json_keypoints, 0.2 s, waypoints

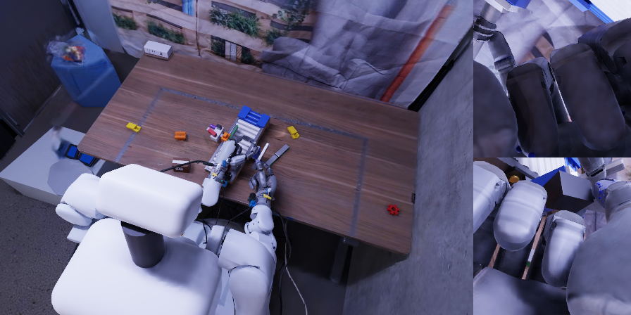R 456 -104 133, 67 71 20, -46 19 87, 13, tips -45 -153 236, -44 -174 237, -19 -136 143, 4 -133 146, 21 -137 140. L 517 -67 140, 58 -77 -28, 82 56 16, 14, tips -77 154 213, -77 177 215, -35 142 113, -14 142 110, 7 145 107. Camera -170 -242 1221, 48 18 -86, 34 -94 0
{"right": {"points": [375.9, -189.5, 108.9, 463.8, -106.8, 118.7, 448.9, -100.7, 147.1], "thumb": [-45.5, -153.2, 235.6], "index": [-43.8, -173.9, 236.6], "middle": [-18.9, -135.5, 143.5], "ring": [4.3, -132.6, 146.3], "little": [21.1, -136.9, 139.7]}, "left": {"points": [447.7, 24.8, 173.8, 530.5, -58.1, 143.0, 503.1, -76.7, 137.7], "thumb": [-77.2, 154.1, 213.5], "index": [-76.9, 177.1, 214.7], "middle": [-35.1, 141.8, 113.4], "ring": [-13.9, 141.7, 109.6], "little": [7.1, 145.0, 107.1]}}

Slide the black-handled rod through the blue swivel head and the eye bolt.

{"right": {"points": [376.0, -189.6, 109.0, 460.9, -105.6, 124.2, 451.8, -101.9, 141.6], "thumb": [-45.5, -153.1, 235.7], "index": [-43.8, -173.8, 236.5], "middle": [-18.9, -135.4, 143.7]}, "left": {"points": [449.1, 26.0, 172.7, 525.8, -60.9, 140.2, 509.4, -71.9, 137.2], "thumb": [-77.0, 154.0, 213.6], "index": [-77.0, 177.4, 214.8], "middle": [-35.1, 141.7, 113.6]}}
